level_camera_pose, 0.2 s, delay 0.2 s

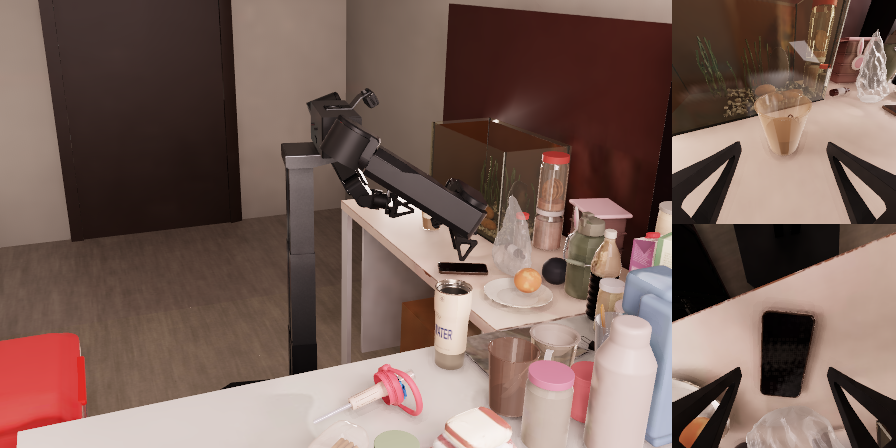R 386 832 2032, -11 99 -3, -1 2 100, 98. L 271 812 2419, 98 16 -7, -8 0 -100, 99. Base. Camera 896, 0 34 94, 100 0 0
R596708758489599497499502600098 L568703855598516493492500400099 B500500500

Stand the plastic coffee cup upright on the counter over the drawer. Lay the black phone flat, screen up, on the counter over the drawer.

R596710758488599496493503600098 L568703855598516493492500400100
